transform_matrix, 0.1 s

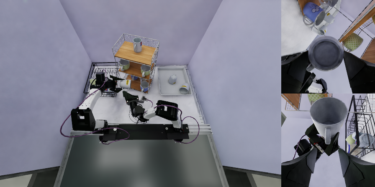R 240 117 222, 96 24 15, 14 5 -99, 54. L 331 152 234, 54 -66 -52, 62 -10 78, 76. Camera -181 -1 956, 50 0 -87, -1 -100 -1
right matrix: 0.248 0.140 0.959 0.240 -0.969 0.051 0.243 0.117 -0.015 -0.989 0.149 0.222; gripper: 0.054
left matrix: 0.568 0.621 0.540 0.331 0.742 -0.104 -0.662 0.152 -0.355 0.777 -0.520 0.234; gripper: 0.076

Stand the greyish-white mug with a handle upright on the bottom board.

right matrix: 0.288 0.141 0.947 0.255 -0.957 0.075 0.280 0.123 -0.032 -0.987 0.156 0.221; gripper: 0.053
left gripper: 0.035
